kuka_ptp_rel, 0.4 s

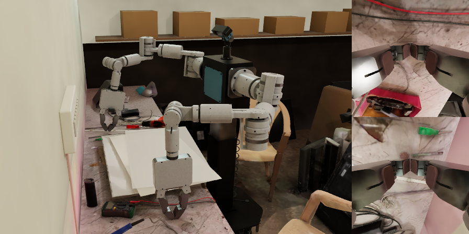R joints 4 53 -5 -65 87 78 -58, 638 -442 31, 23 -2 -97, 97 -10 23, 15. L joints -6 43 8 -76 -95 88 68, 553 562 4, -1 0 -100, -99 14 1, 15. Torso joints 169. Base. Camera 975 1635 876, -35 -87 -34, -93 37 0

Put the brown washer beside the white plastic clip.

R: PTP_REL {A1 -0.41, A2 0.55, A3 -0.05, A4 0.00, A5 -0.25, A6 -0.37, A7 0.56}
R: GRIP(15.2)
L: GRIP(15.2)
